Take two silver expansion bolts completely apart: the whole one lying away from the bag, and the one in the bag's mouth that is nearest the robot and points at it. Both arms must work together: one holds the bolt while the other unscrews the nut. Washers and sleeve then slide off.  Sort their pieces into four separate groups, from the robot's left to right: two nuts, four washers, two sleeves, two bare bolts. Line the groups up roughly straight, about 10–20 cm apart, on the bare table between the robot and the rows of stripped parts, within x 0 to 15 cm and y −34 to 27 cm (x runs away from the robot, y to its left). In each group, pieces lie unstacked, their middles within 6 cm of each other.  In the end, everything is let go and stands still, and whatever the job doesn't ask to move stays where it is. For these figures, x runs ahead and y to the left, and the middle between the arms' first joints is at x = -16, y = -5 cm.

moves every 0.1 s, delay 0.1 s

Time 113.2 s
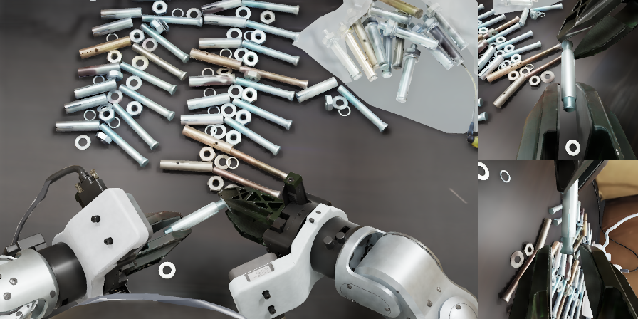C572 R498671298426549545477418552015e553652236 L489670292576547544550499414010e421643240

R500500500500500500491
R500500500500500500491
R500500500500500500491
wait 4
L498499499
L495499497
L491499495
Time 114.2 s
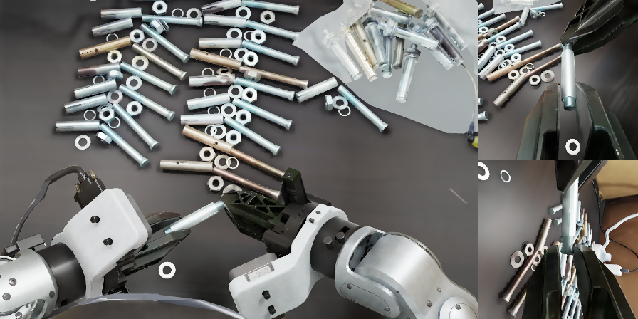C572 R498671298426549545477418552010e553652236 L489670292576547544551499414010e421642240

L489498494
L488497494
L487497494
L487497494
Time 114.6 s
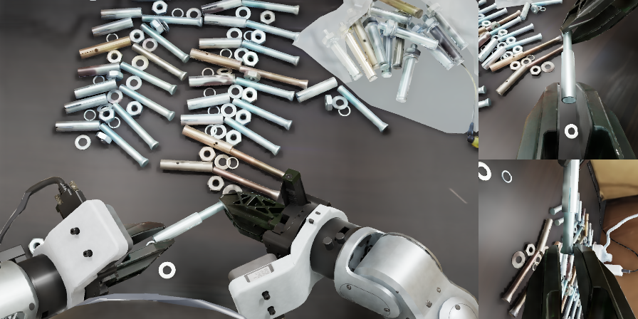C572 R498671298426549545477418552010e553652236 L485670289576548544551499414010e419639236

L487497494
L491497496
L492497497
L492498497
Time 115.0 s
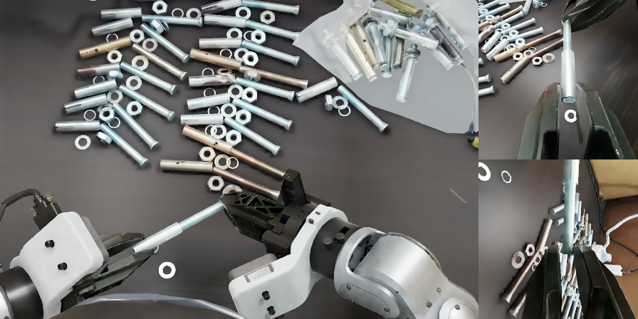C572 R498671298426549545477418552010e553652236 L481669287576548544551499414010e417635232

L492498496
L494498498
L494498498
L493499497
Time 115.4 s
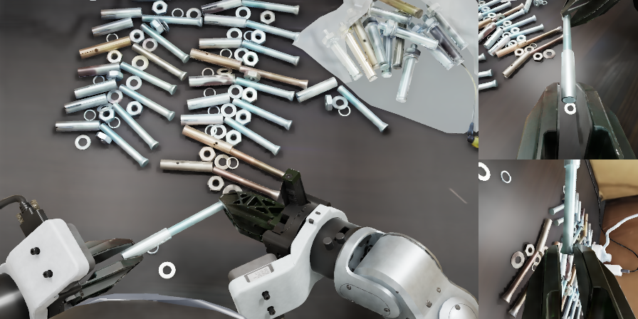C572 R498671298426549545477418552010e553652236 L478669286576547544551499414010e416633230

L492499497
L493499499
L495500500e498493500
L498501500e498495502
